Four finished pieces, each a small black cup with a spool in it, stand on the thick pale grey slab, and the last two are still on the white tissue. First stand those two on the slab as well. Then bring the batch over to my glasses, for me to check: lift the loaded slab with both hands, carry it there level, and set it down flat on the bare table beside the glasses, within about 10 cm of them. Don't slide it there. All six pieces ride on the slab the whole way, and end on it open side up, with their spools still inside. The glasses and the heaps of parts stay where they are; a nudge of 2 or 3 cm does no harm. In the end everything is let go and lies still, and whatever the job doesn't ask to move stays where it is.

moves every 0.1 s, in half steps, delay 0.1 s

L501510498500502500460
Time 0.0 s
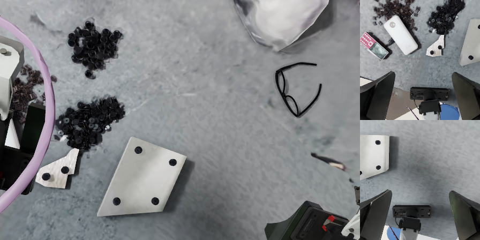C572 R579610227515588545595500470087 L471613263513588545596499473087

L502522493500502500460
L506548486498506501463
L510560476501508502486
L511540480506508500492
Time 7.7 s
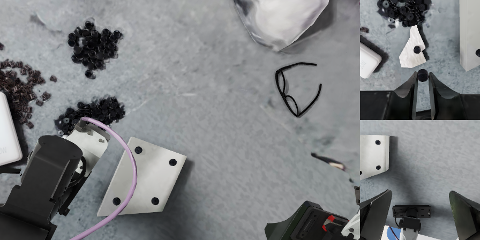C572 R579610227515588545595500470087 L490660248524591533584497446016

L556488501502496506500
L579490508502502506500
L563488510
L563486520508498500500
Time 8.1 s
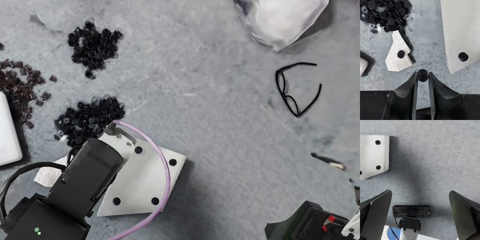C572 R579610227515588545595500470087 L500662246522593528582497443016

L573484524510498499500
L592486525510502499500
L575484525510500499500
L573484524512500497500
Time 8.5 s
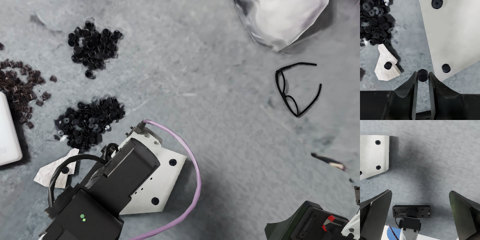C572 R579610227515588545595500470087 L511663246522594526581498441016

L571484524512500497500
L579486522510502497500
L568486521510500499500
L557484518510500499500
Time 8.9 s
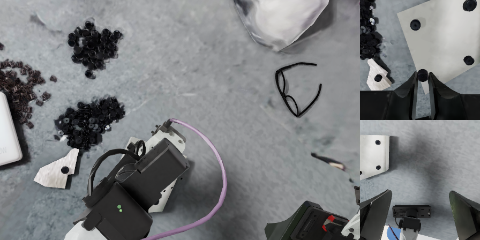C572 R579610227515588545595500470087 L521664248524594526579497439016

L546482516510500499500
L544484517510500497500
L539486514508500500500
L535486513508500500500
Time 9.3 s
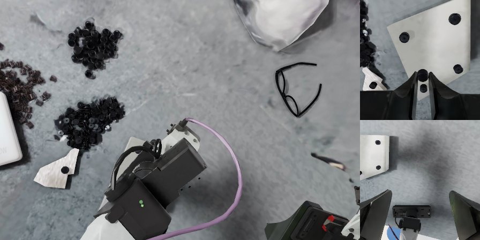C572 R579610227515588545595500470087 L527665249524593527578498438016

L532484512508498500500
L530484512508498500500
L530484512508500500500
L530486511508500500500
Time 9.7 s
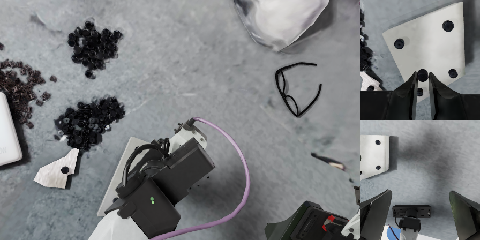C572 R579610227515588545595500470087 L530665249524593527578498437016

L523484508508500500500
L519484507508498500500
L515482510508498500500
L515484510508498500500
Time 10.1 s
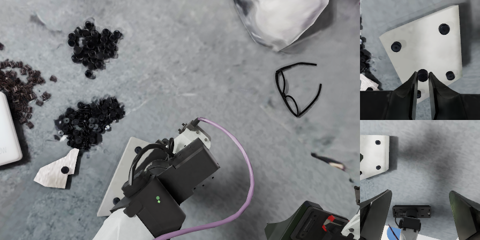C572 R579610227515588545595500470087 L532665250524593526577498437016

L515484510508498500500
L513484509508498500500
L510486508506500500500
L505492503
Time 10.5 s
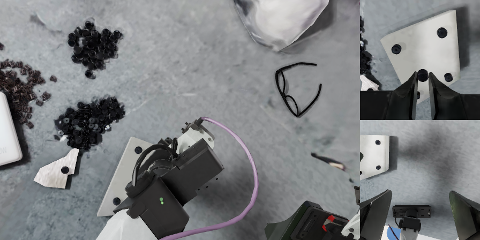C572 R579610227515588545595500470087 L533664250525592529578499437016

L501498502
hold
L498502499
hold
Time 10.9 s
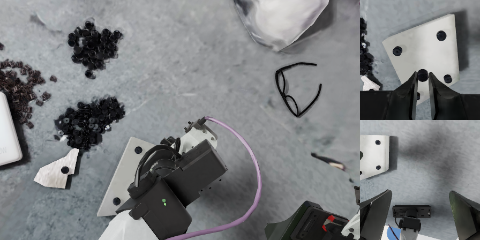C572 R579610227515588545595500470087 L534663251525592530578500437016

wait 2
L497502497
L497502497
L497502497
L497502497
L499514498
L501528502
L503542503
L503550503
L503550503
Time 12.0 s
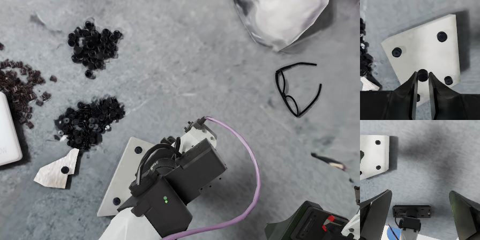C572 R579610227515588545595500470087 L534665251524593530578500437016

L503540503
L505532505
L503530503
L502532501
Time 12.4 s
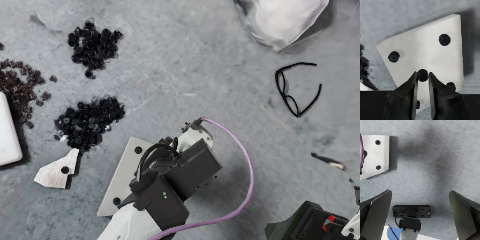C572 R579610227515588545595500470087 L534670251523593529578500437016

L501534502
L501532502
L500530500
L500524500
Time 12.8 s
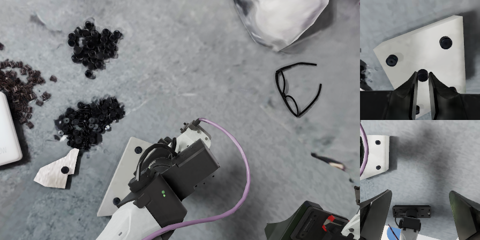C572 R579610227515588545595500470087 L534672252523593530578500437016

L500520500
L500518500
L498516501
L498516499
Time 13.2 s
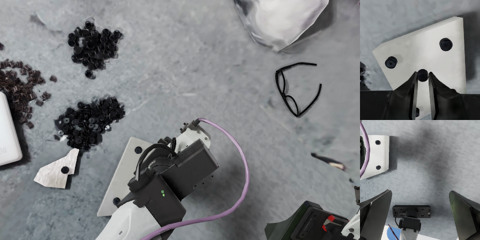C572 R579610227515588545595500470087 L534673252524592530578500437016

L498514499
L500508500
hold
hold
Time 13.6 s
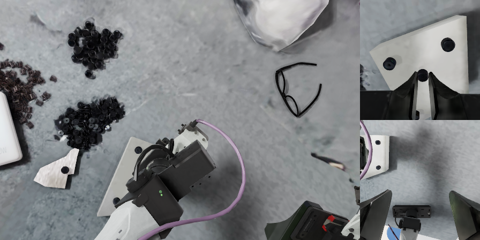C572 R579610227515588545595500470087 L534675251524592530578500437016

hold
hold
hold
L498500499500500500518
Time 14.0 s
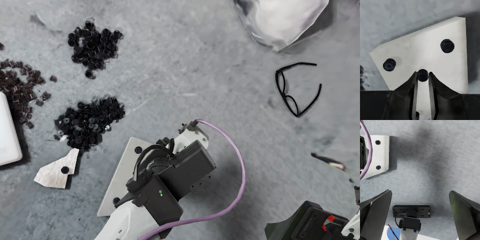C572 R579610227515588545595500470087 L534675252524592530578500437016

L498500499500500500518
L498500501500500500513
hold
hold
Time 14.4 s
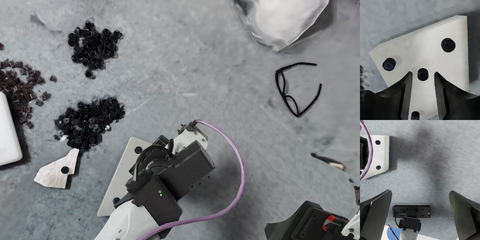C572 R579610227515588545595500470087 L534676251524592530578500437033

hold
L500486500
L499474498
L495442495
L492408494
L467396494
L445396494503496495500
L433418489
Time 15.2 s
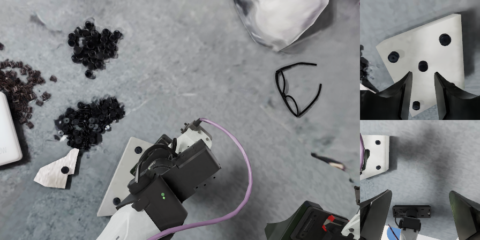C572 R579610227515588545595500470087 L534670251524593530578500437033

L417458492
L408492490497498503500
L400514484495500504500
L404514489
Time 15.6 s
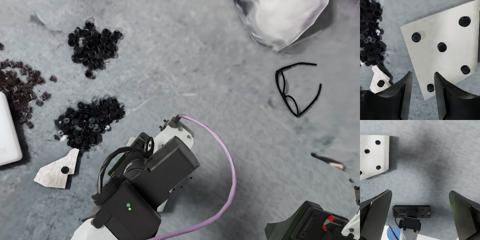C572 R579610227515588545595500470087 L521663251523592532580501440033

L414508495501502498500
L421504501505502495500
L430502502504502493500
L439500504506504492500
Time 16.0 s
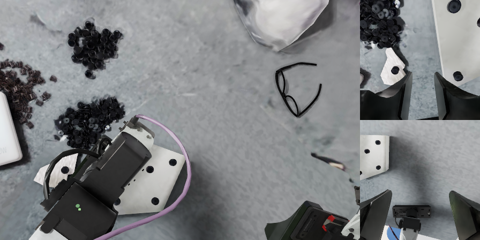C572 R579610227515588545595500470087 L504668250519594530582501443033

L450500505506506492500
L464496504507506494500
L474494505507506494500
L478494504507506494500
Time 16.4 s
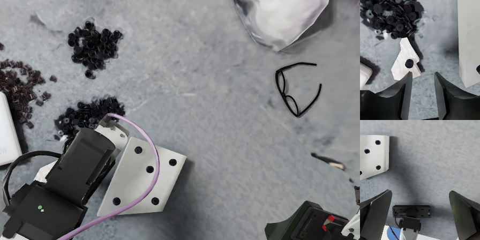C572 R579610227515588545595500470087 L495670250519594530583501444033

L480494503505504495500
L482492503505504495500
L486490502504504493500
L488490501506504492500
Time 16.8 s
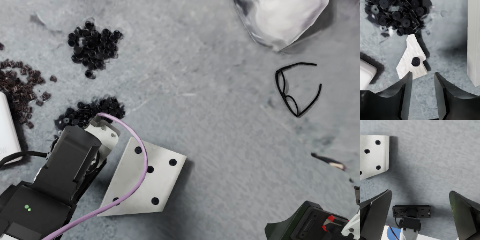C572 R579610227515588545595500470087 L492671250519594530583501444033

L488490501507502494500
L490490503505502495500
L492490502505502495500
L495488504505502495500
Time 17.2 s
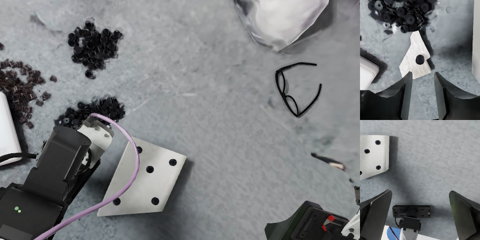C572 R579610227515588545595500470087 L489672250520593530583500444033

L498488501505504495500
L502486501505504495500
L502486501505502495500
L502488501505502495500
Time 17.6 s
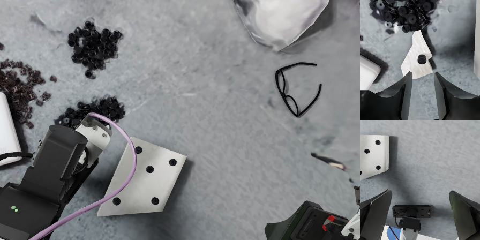C572 R579610227515588545595500470087 L488672250520593530582500443033

L502488499505502495500
L502490499505502495500
L502494499
hold
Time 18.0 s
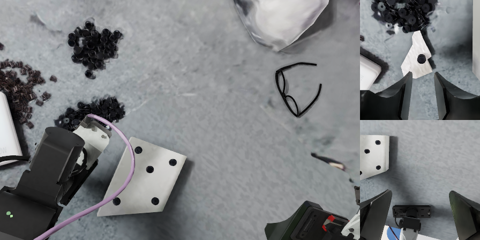C572 R579610227515588545595500470087 L488670250522592532582500443033

hold
hold
hold
L499514504
L500526508
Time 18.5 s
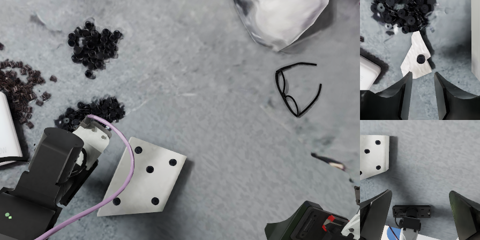C572 R579610227515588545595500470087 L489670250523592532582499442033

L500538508
L502542508
L502542508
L503534510
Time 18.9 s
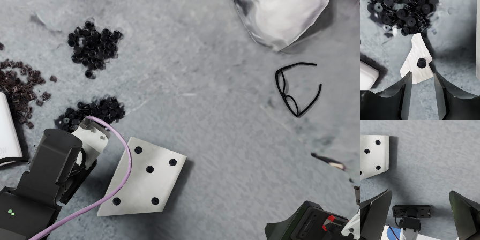C572 R579610227515588545595500470087 L488675251523592532582500442033

L503528510
L502524508
L501526504
L501526502
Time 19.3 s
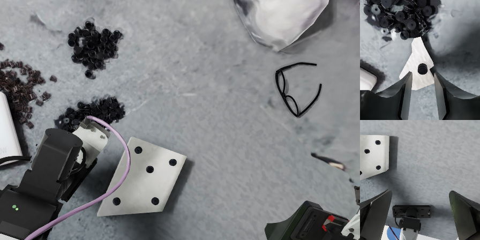C572 R579610227515588545595500470087 L488678251524591533582500442033

L501526502
L501524502
L501520502
L500514500
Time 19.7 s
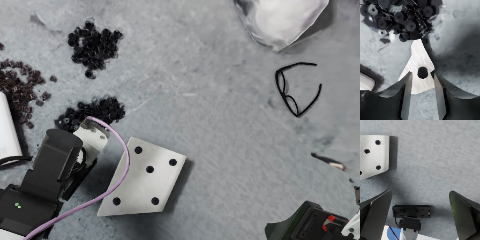C572 R579610227515588545595500470087 L489681252524591533582500442033

L500512500
L499512498
L499512498
L499512496495500504500
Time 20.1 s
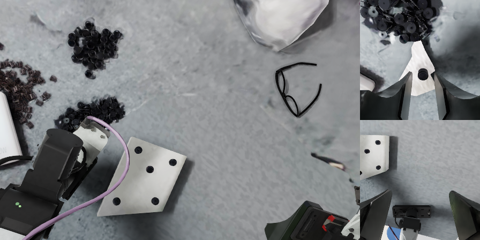C572 R579610227515588545595500470087 L489681252524591534582500442033

L499510496
L499504498
hold
hold
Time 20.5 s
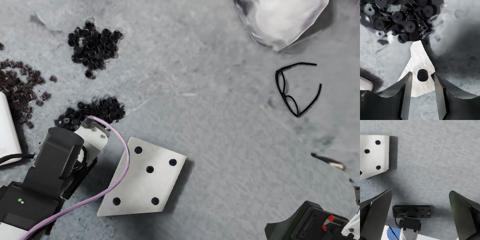C572 R579610227515588545595500470087 L489682252523592532582499442033

hold
L500500500500498500476
L500500500500498500476
L500500500500498500486
L500500500500500500494
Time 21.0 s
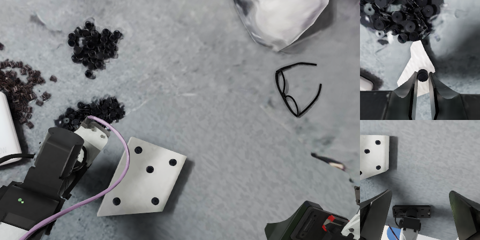C572 R579610227515588545595500470087 L488682252523592532582499442016

L498500501500498500494
L498500501500498500494
L500490500500500500504
L499478498
L497450497
L496420493
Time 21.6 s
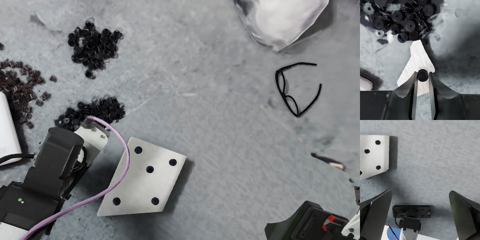C572 R579610227515588545595500470087 L488682251523592531582499442016

L500378494
L502354485
L528386472498502501500
L549428458493504504500
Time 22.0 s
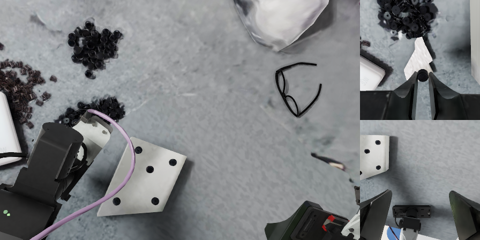C572 R579610227515588545595500470087 L490665253524590535582500442016

L563464450489504505500
L568484459491500505500
L572494474495498504500
L576500481
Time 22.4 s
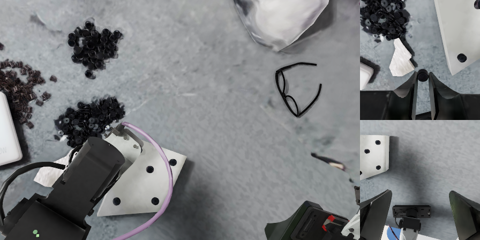C572 R579610227515588545595500470087 L502660247526592530577499436016

L556496493
L560492500504494499500
L566488505508496498500
L574488505507500496500
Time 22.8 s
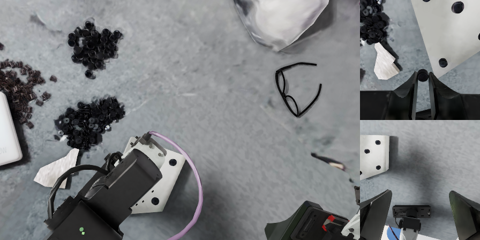C572 R579610227515588545595500470087 L511662243524594526576499435016

L564488505509498495500
L551488511509496494500
L546486510509496494500
L544486511507496494500
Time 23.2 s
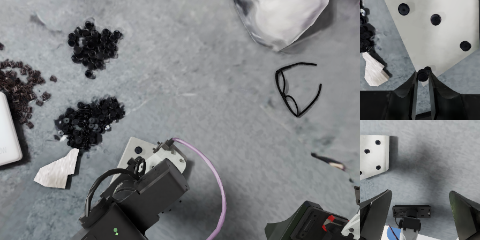C572 R579610227515588545595500470087 L519664241524594526575499434016

L540484510507498496500
L536484511507498496500
L532486510507498496500
L530486511507498496500
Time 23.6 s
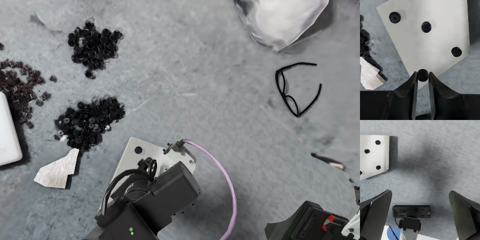C572 R579610227515588545595500470087 L523664241524593526575499433016

L529486509507498496500
L532486510507498494500
L525484510507498494500
L520484511507498494500
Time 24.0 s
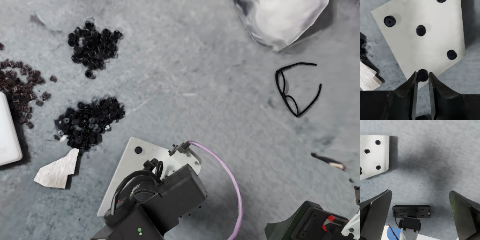C572 R579610227515588545595500470087 L526664240524593526574499433016

L518484512507498496500
L518484512507498496500
L516484512507498496500
L515484510505498496500
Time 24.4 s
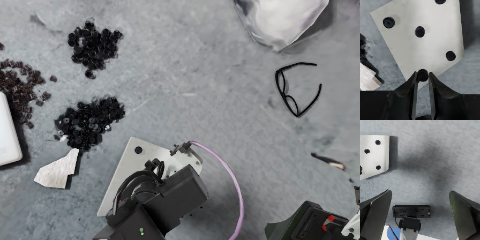C572 R579610227515588545595500470087 L526664241524593526574500433016

L513486509505498496500
L508492506
hold
hold
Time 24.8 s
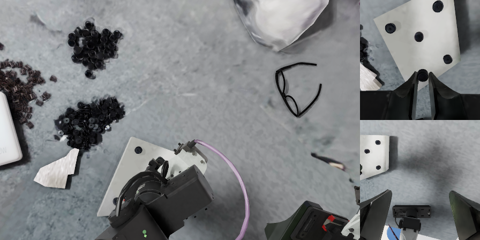C572 R579610227515588545595500470087 L528662242526592529575500434016

hold
L502510501
L502518501
L504534501
L502546499
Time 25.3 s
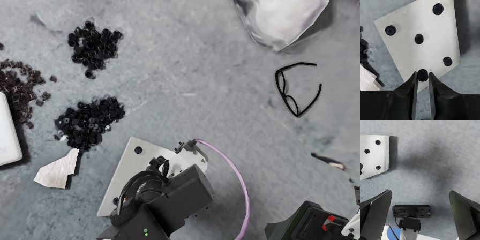C572 R579610227515588545595500470087 L529663243526592530575500434016

L497550497
L492550494
L490544494
L490540492
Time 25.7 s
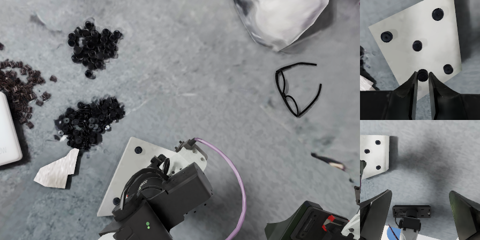C572 R579610227515588545595500470087 L530668243527592530575500434016

L490536492
L489534491
L487534491
L485534490
